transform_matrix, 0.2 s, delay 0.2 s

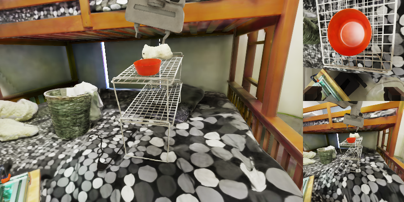R 569 64 537, -18 20 -96, 67 -70 -27, 76. Camera 251 -450 491, 50 82 -30, 85 -53 -4
matrix: 0.725 0.666 -0.177 0.569 0.689 -0.696 0.202 0.064 0.011 -0.268 -0.963 0.537; gripper: 0.076

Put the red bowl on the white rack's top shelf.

matrix: 0.725 0.666 -0.175 0.567 0.689 -0.697 0.201 0.064 0.012 -0.266 -0.964 0.540; gripper: 0.078
